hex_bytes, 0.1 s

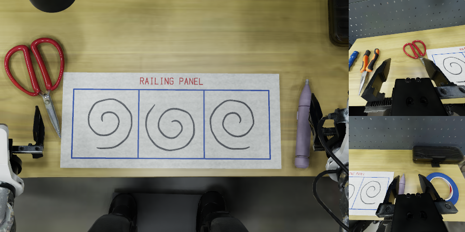R 238 776 137, -4 53 85, 100 -3 6, 49. L -232 791 123, -6 44 90, 99 15 -1, 83. Camera 849, 1 99 15, 100 -1 0

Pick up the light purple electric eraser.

7B57B37927EA75B7836BE800800800800800800000
